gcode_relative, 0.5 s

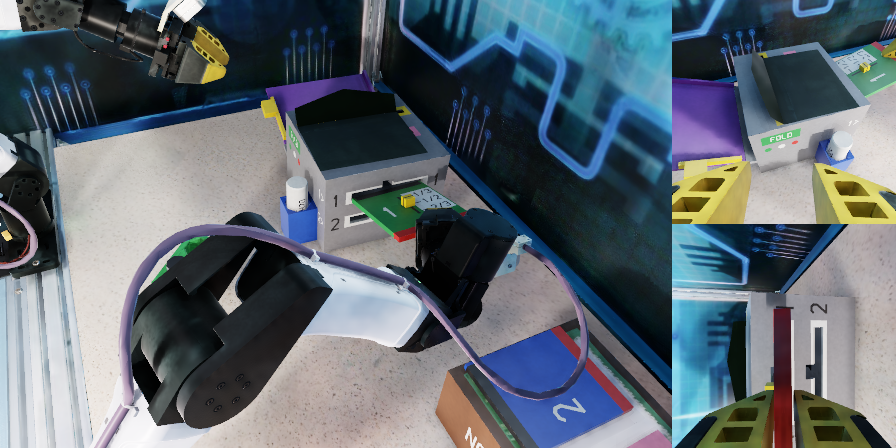R 536 -52 141, 45 86 -23, -1 -26 -97, 8. L 330 266 261, 84 -34 -42, -37 -93 0, 33. Camera 160 -514 658, 32 67 -67, 91 -41 3

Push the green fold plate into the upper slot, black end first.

T1 G91 G1 X-2.6 Y5.7 Z0.9 A0.1 B-0.1 C0.9 S0.0
T2 G91 G1 X0.0 Y0.0 Z0.0 A0.0 B0.0 C0.0 S34.4
